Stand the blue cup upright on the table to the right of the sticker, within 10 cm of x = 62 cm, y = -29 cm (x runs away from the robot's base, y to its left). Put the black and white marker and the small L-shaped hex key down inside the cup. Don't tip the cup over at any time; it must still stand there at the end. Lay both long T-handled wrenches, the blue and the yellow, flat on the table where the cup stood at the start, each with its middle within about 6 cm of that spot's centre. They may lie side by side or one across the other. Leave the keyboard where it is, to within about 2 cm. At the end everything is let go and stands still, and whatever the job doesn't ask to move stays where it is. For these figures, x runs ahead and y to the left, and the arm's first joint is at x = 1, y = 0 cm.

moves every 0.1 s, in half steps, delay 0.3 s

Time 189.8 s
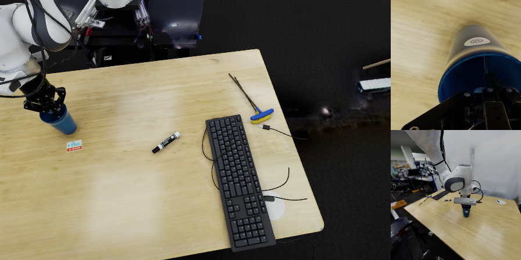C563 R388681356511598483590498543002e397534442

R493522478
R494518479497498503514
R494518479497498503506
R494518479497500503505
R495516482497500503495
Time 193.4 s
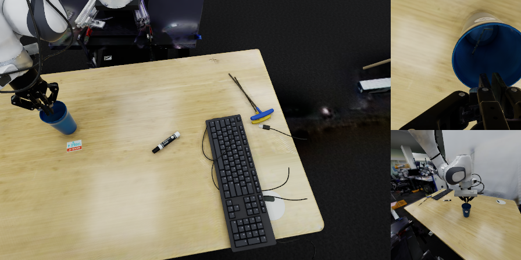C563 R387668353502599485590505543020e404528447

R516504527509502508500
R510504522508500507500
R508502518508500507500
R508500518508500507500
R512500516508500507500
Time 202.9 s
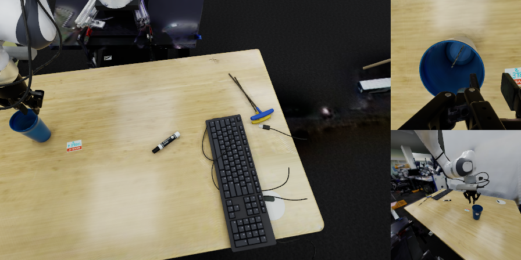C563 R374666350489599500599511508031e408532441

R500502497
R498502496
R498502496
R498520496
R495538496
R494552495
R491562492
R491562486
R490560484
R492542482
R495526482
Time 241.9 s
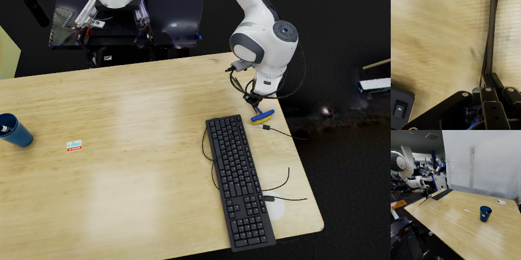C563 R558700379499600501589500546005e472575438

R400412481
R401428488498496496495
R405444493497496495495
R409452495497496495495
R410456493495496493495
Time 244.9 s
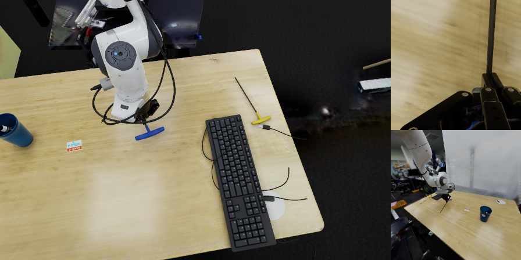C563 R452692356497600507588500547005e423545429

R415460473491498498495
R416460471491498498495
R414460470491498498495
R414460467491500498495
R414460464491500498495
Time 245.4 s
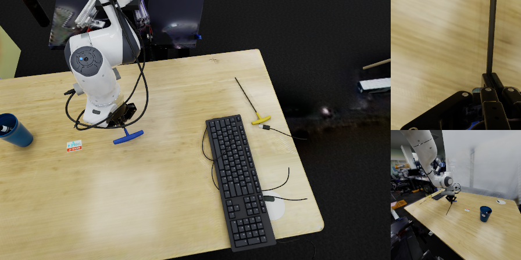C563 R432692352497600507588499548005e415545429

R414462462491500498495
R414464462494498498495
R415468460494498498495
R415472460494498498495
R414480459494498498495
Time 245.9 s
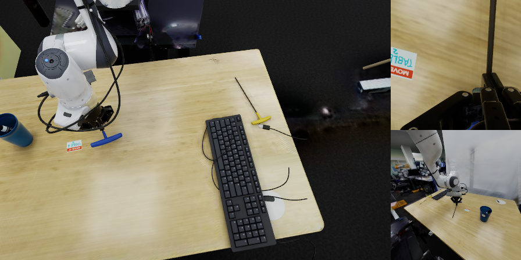C563 R416691349497600506588500547005e408546430

R415484457
R418494457
R425500458
R439502460
R459510464
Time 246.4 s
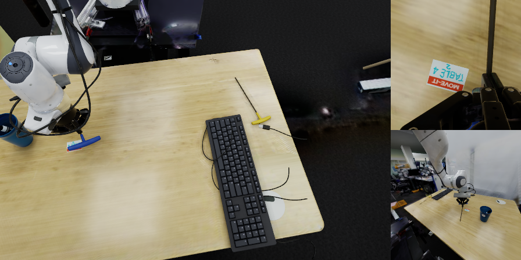C563 R397692346497600507588499548005e401549429

R477512466
R485512468
R490506470493500499495
R492502469493500499495
R494496468492500501495
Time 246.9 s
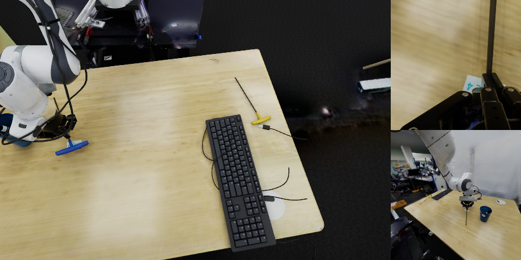C563 R390697344498600507588498548005e397553428

R495492469492498501495
R497492470492498501495
R497498473492498501495
R497498473492500501495
R498496475492500501495
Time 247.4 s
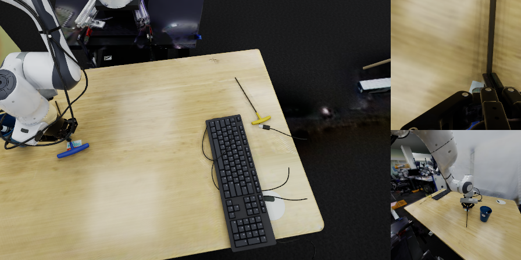C563 R389701344498600508588498548005e397557426

R498492475492500501495
R498488475492498501495
R498488475492498501495
R498486475492498501495
R498488475492500501495
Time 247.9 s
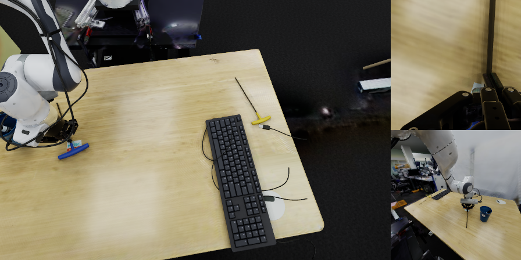C563 R389702344498600508588497548005e396558425

R500488482493500502515
R502490489496500502515
R503492497497500500515
R502494501500500500505
R499494504
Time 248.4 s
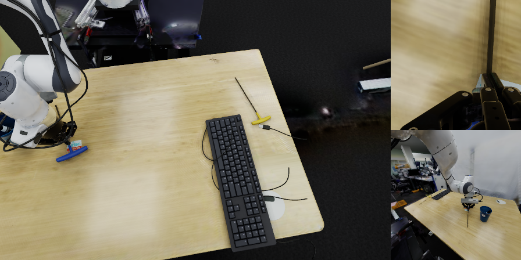C563 R389701340498600504588500548015e397558425

R498494506
R499494504
R500494506
R500494506
R500494506
R500496506
R502498507
R501498508
R501500508
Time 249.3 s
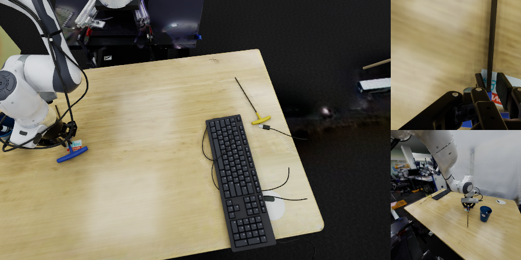C563 R389701339498600504588500548020e398558425

R500498506
hold
hold
hold
hold
hold
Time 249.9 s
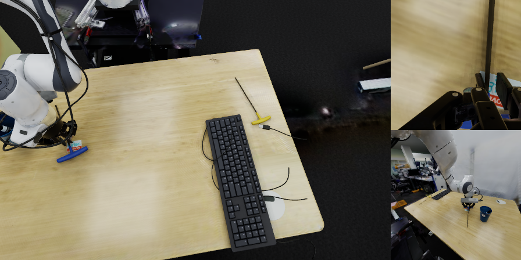C563 R389701340497600504588500548020e398556426

hold
R500478500
R503452500
R532430506
R565416514
R589432523498502499524
R601454527500504500524
R598474530500506500522
R595490528500506500512
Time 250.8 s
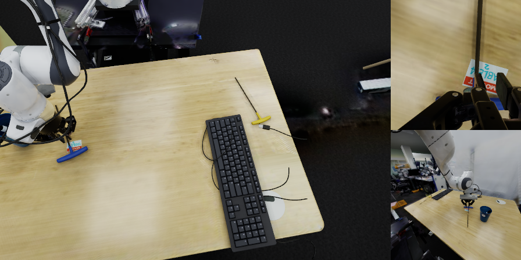C563 R397689341498600504587500549027e401550428

R594496524499506502500
R589498517496506502500
R592498514494506500500
R593498512494506500500
R591498511494506500500
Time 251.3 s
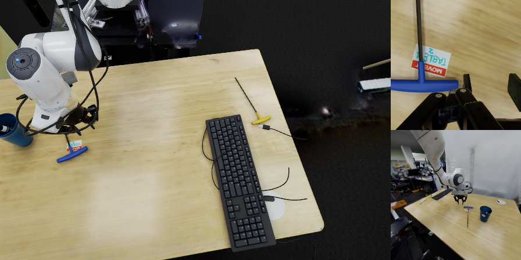C563 R415687347499600506588498548044e408544431

R591498511494506500500
R594498511494506500500
R593498510494506500500
R596498509494506500500
R596498509493506502500
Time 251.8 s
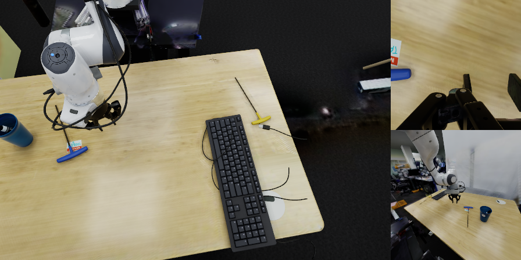C563 R430687350499600506588498547044e415543431

R593498510493506502500
R593498510494504500500
R594498508493504499500
R591498508493506499500
R594498508493506499500
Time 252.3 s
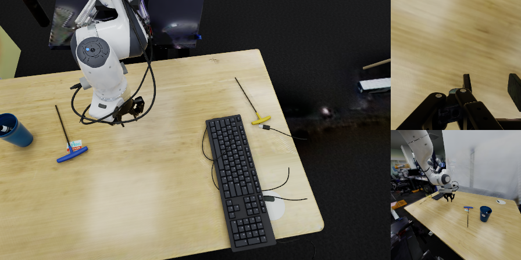C563 R448687354499600506589498546044e422542432

R596498509494506500500
R594498508494506500500
R595500507494506500500
R598500504494506500500
R598500501494504500500
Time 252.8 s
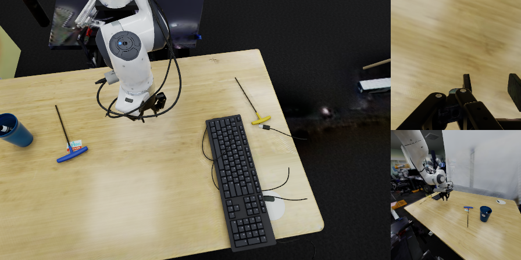C563 R465687358499600505589498545044e429542433

R599502499494504500500
R601504501494506500500
R598508501496506502500
R601510501497506500500
R602514499
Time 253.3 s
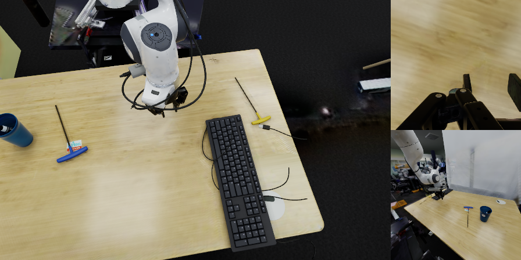C563 R482686363499600504590499544044e437542434

R600516498
R602518499497506500500
R605518499497506500500
R602518499499506502500
R605518499499506502500
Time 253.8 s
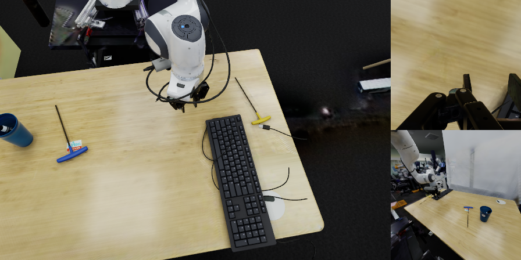C563 R499685366500600503590499543044e444544436

R605520499499506502500
R605520499497506500500
R606522500497506500500
R606524500497506500500
R605526499497506500500
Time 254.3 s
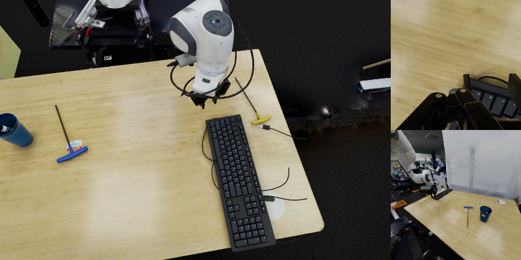C563 R516685370500600502591499542044e452548436

R605530499499506502500
R606534500499506502500
R605536499497506500500
R600540498497508500500
R589542496497508500500
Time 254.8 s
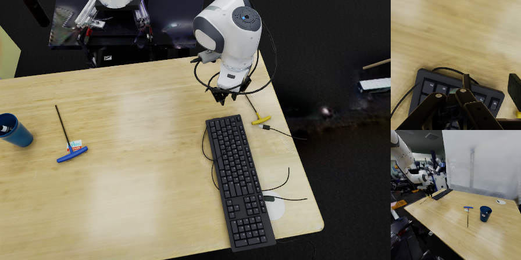C563 R533685374500600502591499541044e460554437

R577542491496506502500
R564540487496506502500
R553536485496506502500
R543534484496506502500
R536532484496506502500
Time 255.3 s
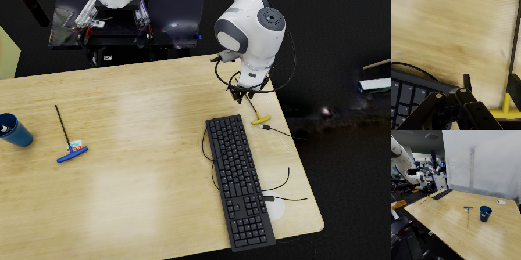C563 R547689377501600502592499540044e467562438

R532532485496506502500
R529530485496506502500
R527530487496506502500
R526530488496506502500
R523528489496504502500
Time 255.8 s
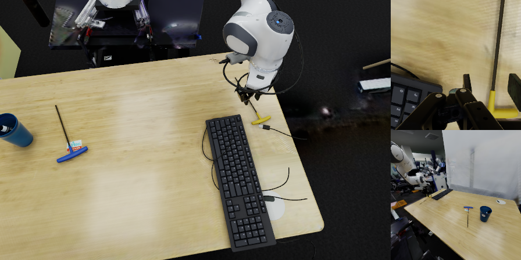C563 R553691377501600502592498540044e470567438

R519526487496504505500
R515522486496504505500
R512520486496504502500
R509520487496506502500
R508520485496506502500
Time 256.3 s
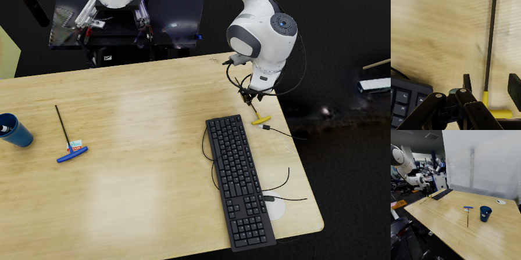C563 R555693377501600503592498540044e471570439

R509520487496506502500
R508516488
R508512491
R504504493
R501498493
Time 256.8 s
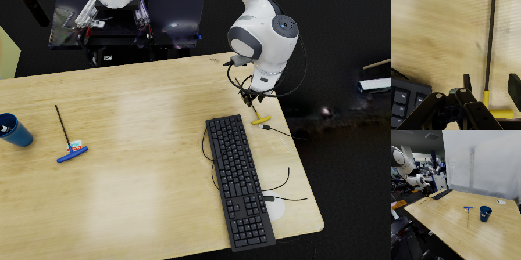C563 R556695377500600502593499538044e472572439

R498496496
R497496497
R496498502
R496500502
R497500503
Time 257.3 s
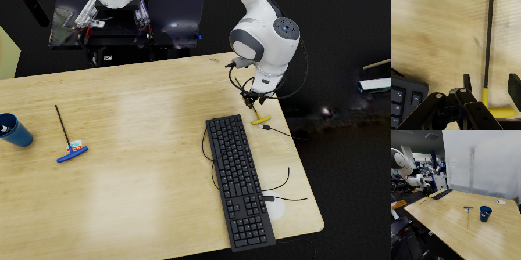C563 R557695375500600501593500537044e473574439

R497500503
R497500503
R497500503
R497500503
R502510501500500500482
R504518498500500500482
R507524498500500500484
R510522495500500500495
R512522492
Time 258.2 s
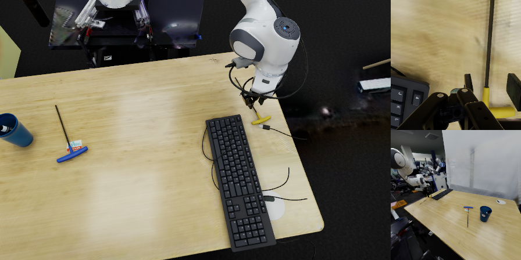C563 R556696376500600501593500537031e473574439

R516520490
R515518492
R514518491
R512520492
R511516491
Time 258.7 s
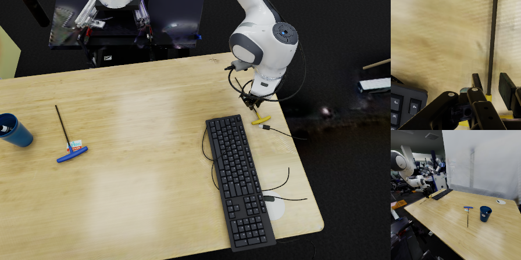C563 R557700376499600501593500537026e473577439

R509512492
R509506492
R509504492
R509502492
R508502494498498499474
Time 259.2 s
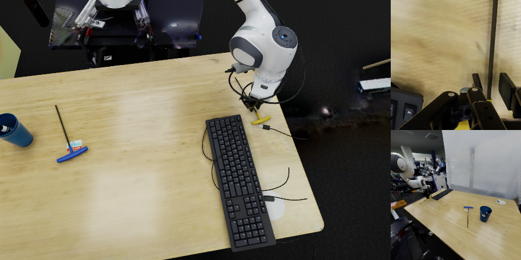C563 R557702376499600501593500537026e474580439

R507502495498498499474
R504502495500498500476
R503502497500500500487
hold
hold
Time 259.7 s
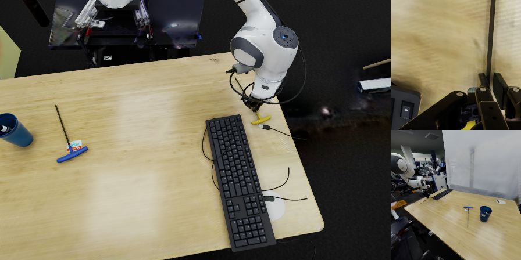C563 R558702375500600501593500537004e474581439

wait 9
R499478502
R499452502
R471424496500498500497
R444400494
R412408497502496501497
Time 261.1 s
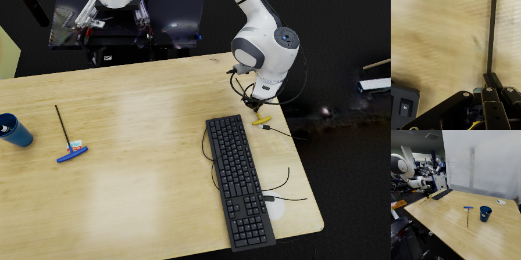C563 R558702375500600500593500537004e474579439

R391424500
R387446507
R387464513501496498497
R390472516
R395476517501494498497
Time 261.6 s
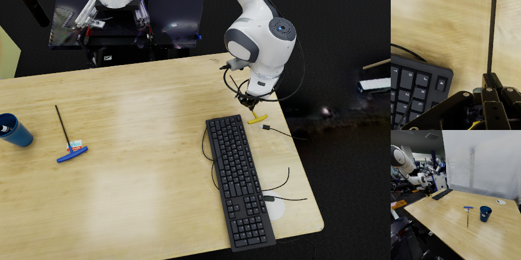C563 R547691369499600500592501538004e468569437

R395474517501494498497
R395472514500494497497
R399472512500494497497
R399472512500494497497
R399472512500494497497
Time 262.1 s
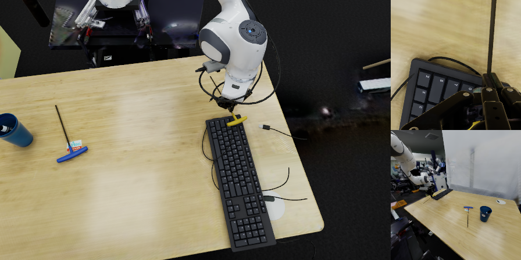C563 R527691367498600501591501541004e459558435

R403472511497494497497
R403472511497494497497
R402472512497494497497
R404472512497494497497
R403472511497494497497
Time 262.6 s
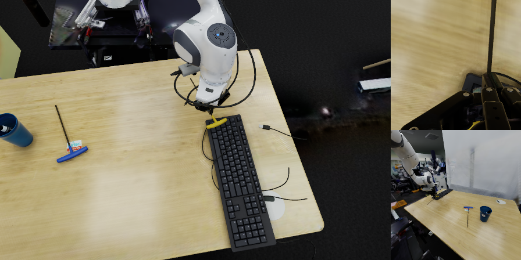C563 R511691365499600502590500543004e451552433

R401472509497494497497
R407474509497494497497
R406474508497494497497
R406474508496494499497
R410474509496494499497
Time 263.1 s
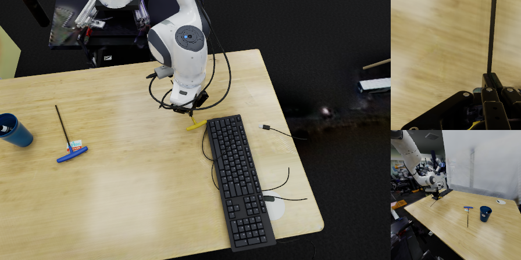C563 R493691363499600502590500545004e443547433

R410474509496494499497
R408474507496492499497
R411474507496492499497
R408474507496492499497
R408474507497492497497
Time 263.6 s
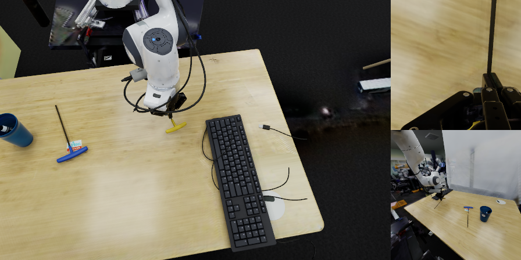C563 R473691361499600502588500547004e434544432

R413474506497494497497
R411474504496494499497
R414476504496494499497
R418476505496492499497
R415476506496492499497
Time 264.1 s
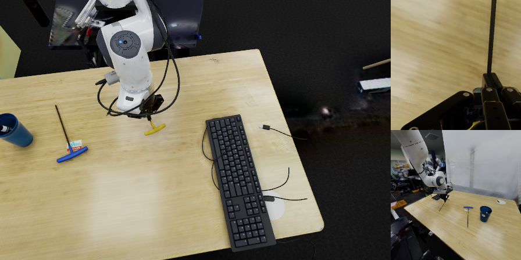C563 R455690358499600502587500549004e426542432

R414476504496492499497
R417476504496494499497
R415476503496494499497
R415476503496494499497
R418476502496492499497
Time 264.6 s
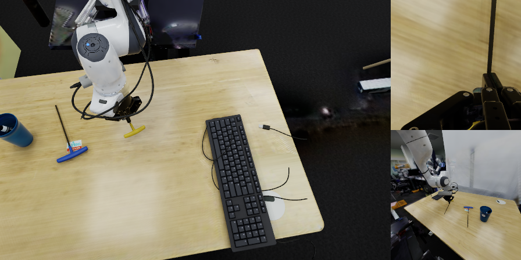C563 R437690356499600502586500551004e418541432

R419478501496492499497
R418478500496492499497
R422478498496494499497
R420482494496494499497
R420484491496494499497
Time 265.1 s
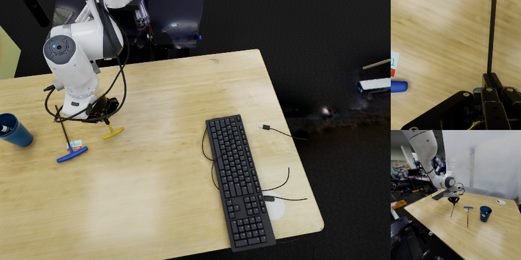C563 R419690355499600503585499553004e410541433

R424488489496494499497
R429502490497494497497
R438514488497494497497
R453520490
R471530491
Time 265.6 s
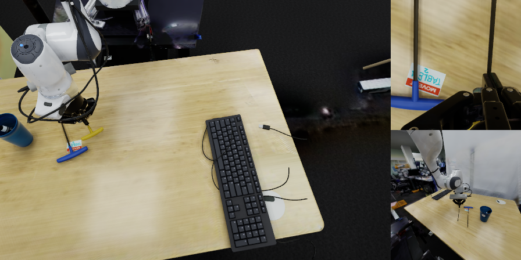C563 R402690354499600502583500555004e403542433

R485532490
R496530489
R501524487
R502518489
R502514489494496500497
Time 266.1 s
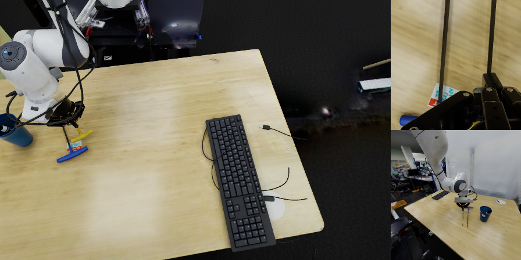C563 R396696354500600503583499556004e399546432

R504510490494496500497
R504510490
R505512491
R505510491
R506504490
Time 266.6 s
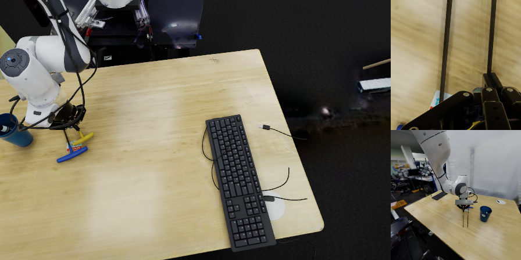C563 R395699353500600503583498556004e398548430

R506498490
R506494490
R506492490
R507492492
R507494495
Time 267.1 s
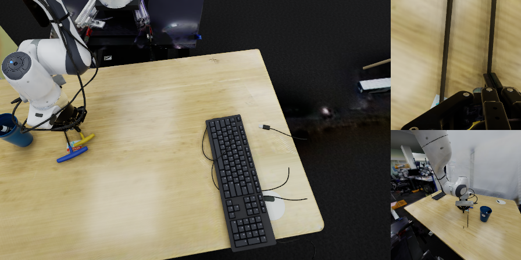C563 R395701353500600502583498556004e398550429

R507494498497500500517
R507496501500502500517
R505496504500502500516
R503496505500502500506
R502496504
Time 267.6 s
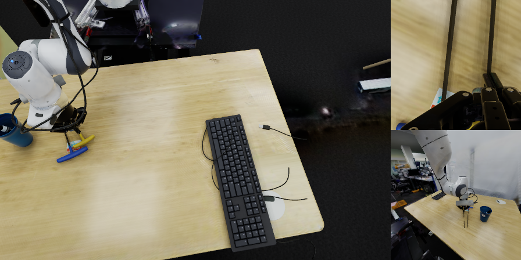C563 R396701352500600500582500558018e398550429

R500496506
R500496506
R500496506
R500496503
R499496502
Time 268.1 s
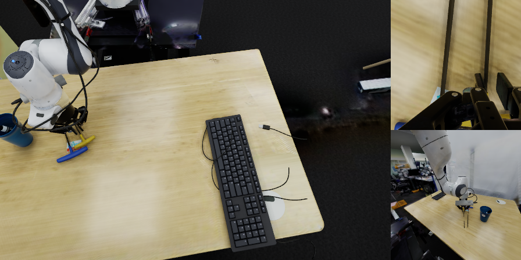C563 R396701352500600500582500557021e398550429

R499496502
hold
hold
hold
hold
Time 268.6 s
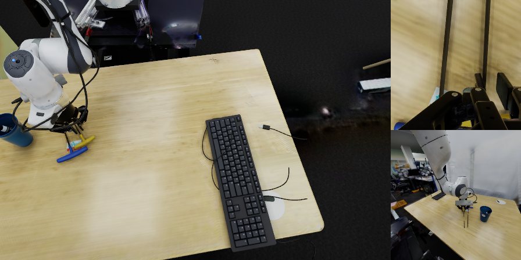C563 R396700352500600500582500557021e398549430

hold
R498476499
R498450499
R500410500500500500540
R500378506503500500540
R502360510504500498540
R504352514504500498540
R505374518504500498540
